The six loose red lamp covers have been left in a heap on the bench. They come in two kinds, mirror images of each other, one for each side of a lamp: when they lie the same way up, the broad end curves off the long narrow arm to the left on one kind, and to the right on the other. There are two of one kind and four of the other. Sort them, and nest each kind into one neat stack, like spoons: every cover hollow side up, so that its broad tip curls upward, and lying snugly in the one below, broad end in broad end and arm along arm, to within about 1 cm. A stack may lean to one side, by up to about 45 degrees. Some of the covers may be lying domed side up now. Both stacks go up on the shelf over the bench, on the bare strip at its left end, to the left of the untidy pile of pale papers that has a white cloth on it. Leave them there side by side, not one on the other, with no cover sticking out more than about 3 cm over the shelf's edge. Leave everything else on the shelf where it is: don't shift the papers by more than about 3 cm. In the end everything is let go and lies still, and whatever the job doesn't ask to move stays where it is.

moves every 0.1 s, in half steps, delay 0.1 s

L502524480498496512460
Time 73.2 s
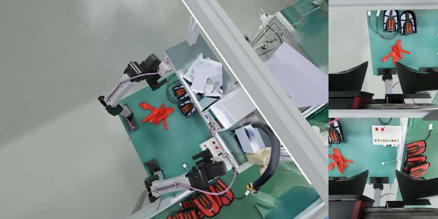C577 R553739228540589521549499413087 L489737349540588525547503412087

L505548459497490523460
L504578431499484535472
L498592418504478540494
L496600413513476540500
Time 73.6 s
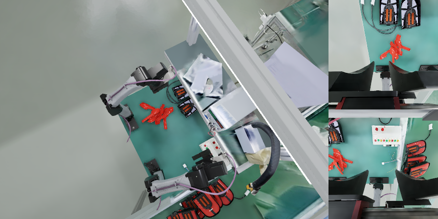C577 R553739228540589521549499413087 L491747339526594521545508411045

L499600414519476535500
L509600418519476531500
L519604421517476530500
L521604426517476530500
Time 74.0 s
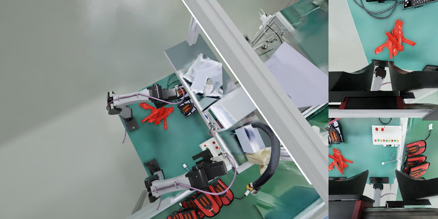C577 R553739228540589521549499413087 L491765322502596527544523413043

L518598430517480530500
L513586443516482522500
L512580452513484516500
L507568465514486512500
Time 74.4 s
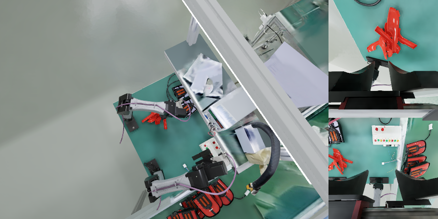C577 R553739228540589521549499413087 L494782310483593532542536417043

L504562474512488508500
L503538486509490505500
L500520496507494501500
L502508499506496498500
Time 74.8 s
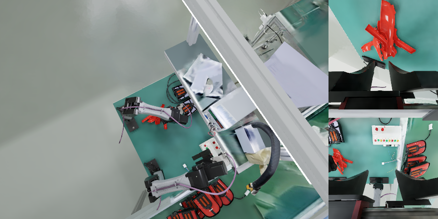C577 R553739228540589521549499413087 L494790306476591535543542420043

L502506499
L503504501
L501504502
hold
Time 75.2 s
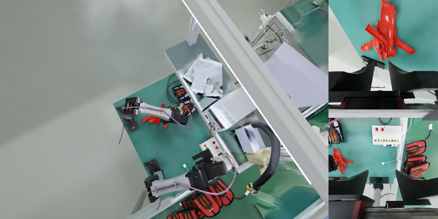C577 R553739228540589521549499413087 L494791306476590535544542421043

hold
hold
hold
hold
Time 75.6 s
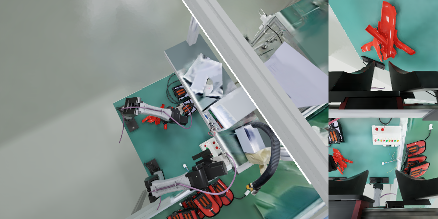C577 R553739228540589521549499413087 L494791306476590536545543422043

L502524499
L504548498499500503500
L499560498
L497562497500500506500
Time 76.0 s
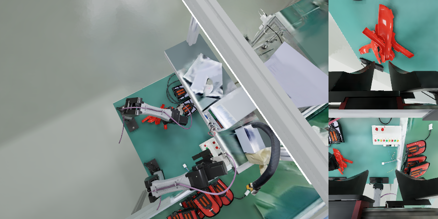C577 R553739228540589521549499413087 L495796306478590536545543422043

L495552498
L496544500
L496536500
L496532500
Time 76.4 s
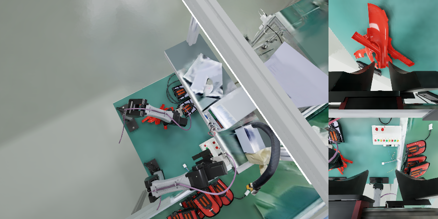C577 R553739228540589521549499413087 L495805306477590537545543422043

L496520500
L497510499
L498504501
hold
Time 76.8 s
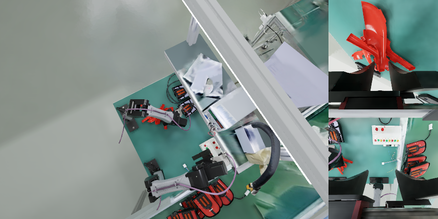C577 R553739228540589521549499413087 L495807306476590537545544422043

hold
hold
hold
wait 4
L500500500498500501460
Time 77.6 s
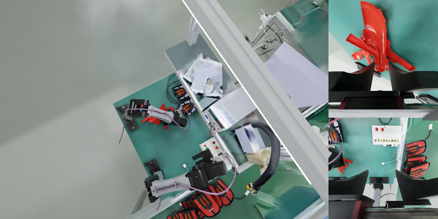C577 R553739228540589521549499413087 L495808306476590537544544422043

L499500498498500501460
L501500497498500501478
L501500497498500501480
L501500497498500501480
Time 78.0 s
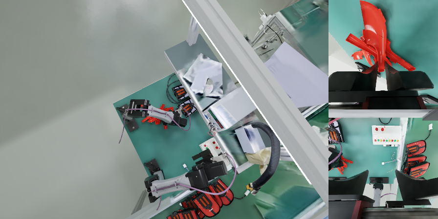C577 R553739228540589521549499413087 L495808306476590537544544422021

L501500497498500501480
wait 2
L503478497
L505454496
L516424476495508493490
L531402459492516486490
L551426409481534471490
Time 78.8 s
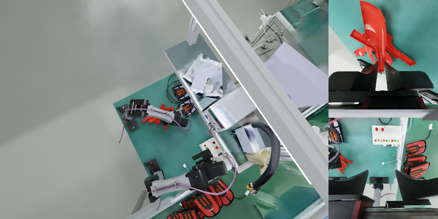C577 R553739228540589521549499413087 L495802304473589536542545421021

L566456368471548458490
L560480343463554453490
L551490336458554451490
L540488347455546454490
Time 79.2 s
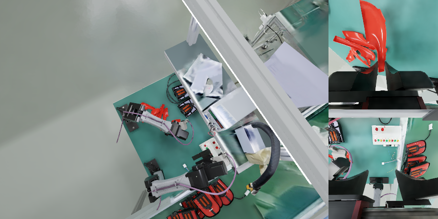C577 R553739228540589521549499413087 L505799282500597526526525407021

L526490359456542462490
L518504382463534474490
L513512397469530483490
L505526424478524490490
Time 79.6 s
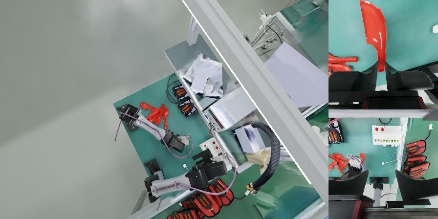C577 R553739228540589521549499413087 L513801258526597500507498400021

L499546446485518495490
L489556474494512502490
L486552488497508503490
L491528493
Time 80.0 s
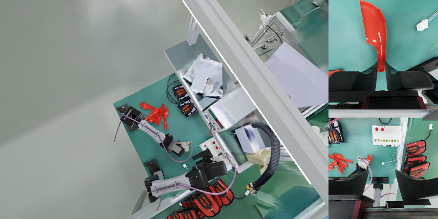C577 R553739228540589521549499413087 L515808249529595489499488401021

L492510497
L494500496
L495500498
L495498498
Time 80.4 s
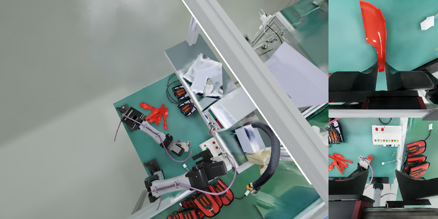C577 R553739228540589521549499413087 L514811248529595488498488401021

L495500498
L497498499
L499496498
L502494499
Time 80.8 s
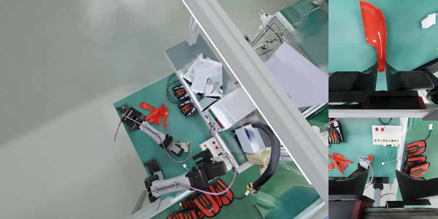C577 R553739228540589521549499413087 L513811248528595488497488401021

L502494499
L502496499
L502494499
L502494499
L502496499
L502496499
L502496499
L500496500
L500496500
L500496500
L500496500
L502496499
L502496499
L502496499
L502496499
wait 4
L500500500500500500522
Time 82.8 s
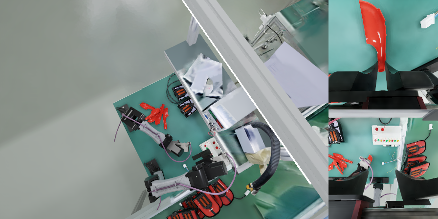C577 R553739228540589521549499413087 L513811248529595488497488401021

L500500500500500500522
L500500500500500500519
hold
hold
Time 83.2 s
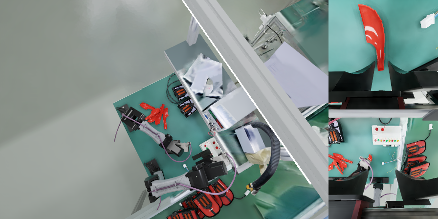C577 R553739228540589521549499413087 L513811248529595488497488401042

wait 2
L500478504
L500458506
L491430530497498503500
L493408546493498505500
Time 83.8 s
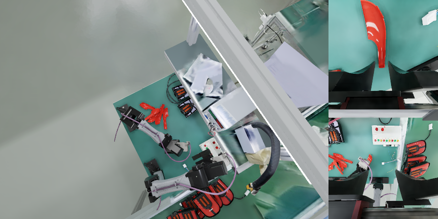C577 R553739228540589521549499413087 L511808250527596489496489401042

L479414585488492507500
L466432612482490510500
L438460632478484516500
L416482637477478523500
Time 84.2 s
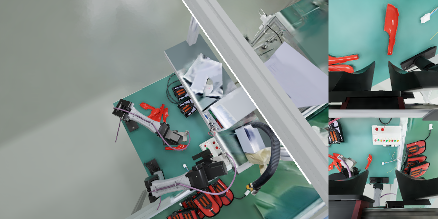C577 R553739228540589521549499413087 L507794265525596484504483402042

L409488629474470522500
L408486621470462517500
L412488606472462512500
L416492596477462507500
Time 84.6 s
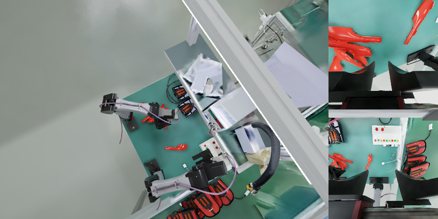C577 R553739228540589521549499413087 L493790290521595478528473408042

L424500577483470505500
L429508564486476504500
L441520546490484502500
L448530532493490503500
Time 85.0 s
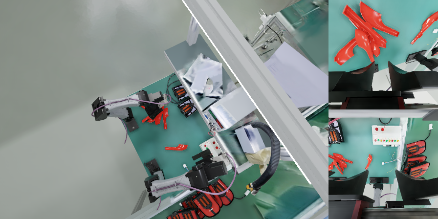C577 R553739228540589521549499413087 L480789305526594477548467419042

L465524515493498503500
L479516502493502505500
L489508494493504505500
L491506493493502505500
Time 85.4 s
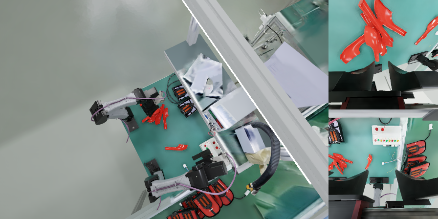C577 R553739228540589521549499413087 L476792309528593477550466420042

L491506493493500505500
L491506493493500505500
L493506494493498505500
L497504497
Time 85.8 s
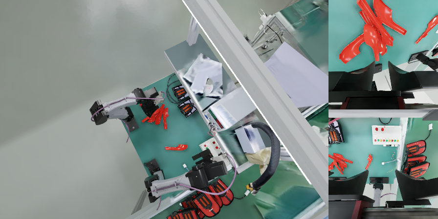C577 R553739228540589521549499413087 L475792309527593476549465420042

L497504497
L497502499
hold
hold
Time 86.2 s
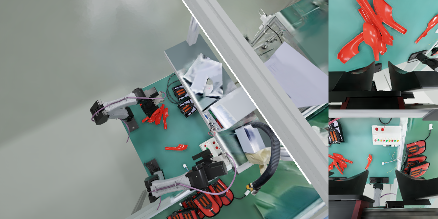C577 R553739228540589521549499413087 L475793308526593474550464421042

hold
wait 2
L500524500
L499546498500502500500
L498560496
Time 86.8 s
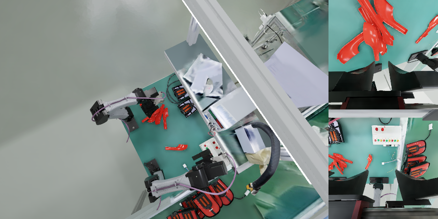C577 R553739228540589521549499413087 L475795308526593474550464421042

L498560496
L499550498500504500500
L499544498
L502536499
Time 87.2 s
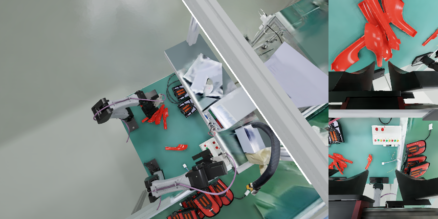C577 R553739228540589521549499413087 L474805308524593473550464421042

L502530499
L502518499
L504508500
L507504501
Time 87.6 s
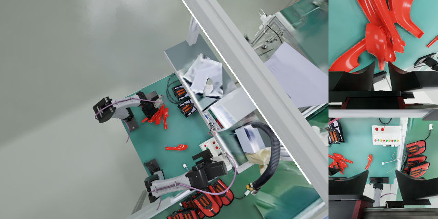C577 R553739228540589521549499413087 L473809308523593473550464421042

L507502501
L505502502
L504502500
hold
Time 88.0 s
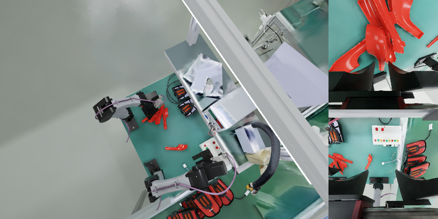C577 R553739228540589521549499413087 L474809308524593473550464421042

hold
hold
hold
R483502533518504506478 L502500499502500499460
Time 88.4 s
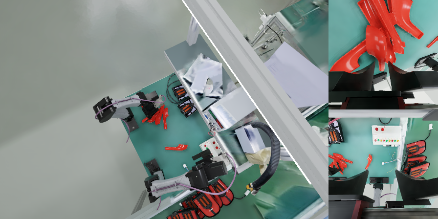C577 R553739228540589521549499413087 L474810308524593473550464421042

R466506564536510513478 L502498499502500499460
R436508607561516527488 L500498500500500500478
R411502635580520536500 L499500503502500499480
R392496651591520551500 L501476502500498500480
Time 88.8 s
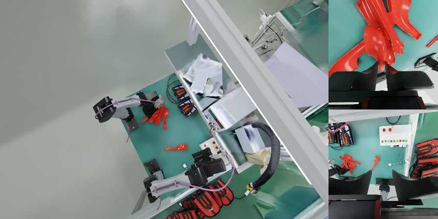C577 R550743237535587533545515412066 L474810308525593473549464421021

R378496655593518567500 L501454502500498500480
R374504650589510582500 L518414497498492494490
R372508640584502593500 L540382498496486484490
R373510622575492603500 L577366481478466468490
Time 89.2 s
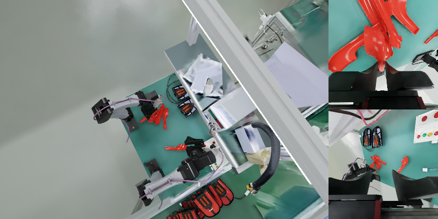C577 R536747261519571568530562427066 L472803306523593471551464422021

R373508605567484609500 L598366459459448459490
R382500580556474613500 L598372450437438457490
R388490560546466615500 L597370451422436459490
R410480538533460610500 L580372464409438460490
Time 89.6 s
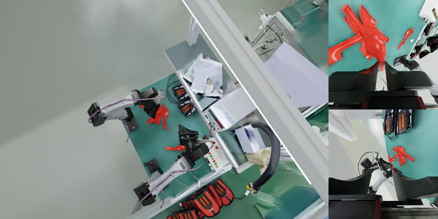C577 R522752280487542590502591458066 L486785303550580467555441441021

R422484522517452608500 L561378475403442465490
R437486509504452594500 L534396484396456474490
R442484502497452581500 L524402490394468479490
R441486503492456564500 L516416491399484492490
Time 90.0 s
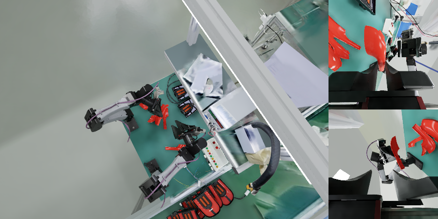C577 R514750286457516589471591469066 L498767303580546461543411485021

R440490508487460553500 L512426486405498501490
R456496503486472538500 L510438483415508509490
R473500498486482528500 L512450482423514517490
R484502494490490517500 L510466483434518523490
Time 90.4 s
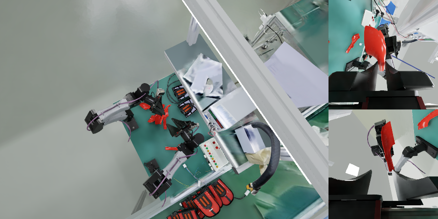C577 R508748288441507580459583462066 L502755302585520451534409521021

R487500495496492510500 L510472483445518523490
R490500496497494508500 L505482487462514518490
R490502496497494508500 L501486491478508509490
R490504498498494505500 L498490496487504505490
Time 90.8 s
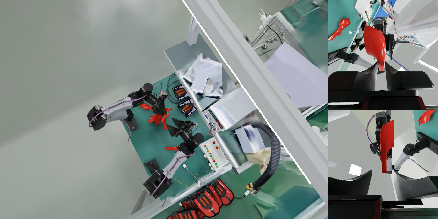C577 R507748288439507579456580459066 L504753300580514441544420540021

R493504499 L499494498491504504490
R497502499 L499496498493504505490
L499498498494504502490
hold
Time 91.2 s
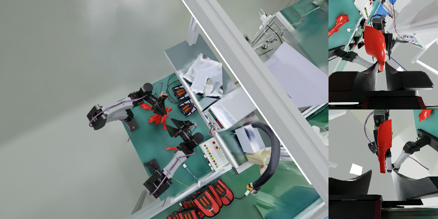C577 R506748287437506578455579458066 L504752300579513440546422542021

hold
hold
hold
hold
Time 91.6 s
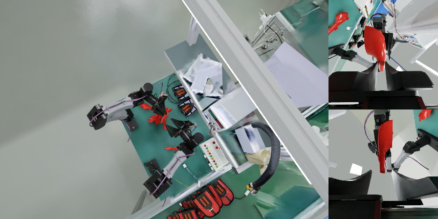C577 R506748287437506578455579458066 L504752300578513439547423543021

R487498510501498497500
R474496520502496495500
R468496526500496496500
R475498528
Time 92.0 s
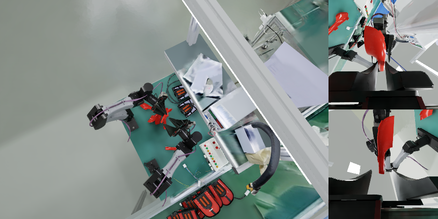C577 R503748289434506575459581458066 L504752300578513438547423543021

R483498527495504498500
R488498522496506500500
R496496517497508499500
R502494514499508498500
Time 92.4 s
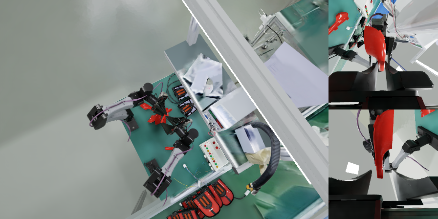C577 R498748291433507574460581456066 L504752300578513438546423543021

R504498509496508502500
R503498507497506499500
R505498507
R505496507
